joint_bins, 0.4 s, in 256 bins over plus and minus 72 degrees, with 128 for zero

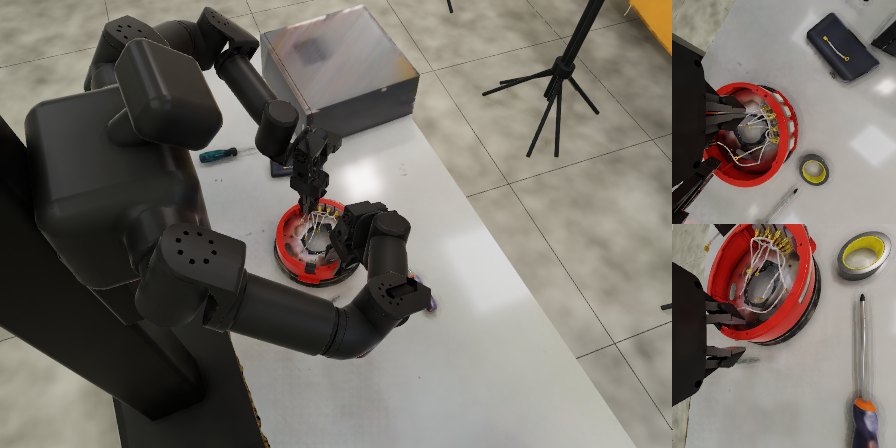R joints -63 -27 96 -81 -160 37 -70, 303 -51 82, -32 5 -94, 5 -100 -7, 37. L joints -57 49 -92 -120 157 -23 73, 297 108 117, -12 -10 -99, 64 -77 0, 2. Camera 81 -566 1189, 21 48 -85, 92 -39 0

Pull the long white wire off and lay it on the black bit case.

135 97 132 67 174 98 128 91 114 146 119 145 113 200 119 0
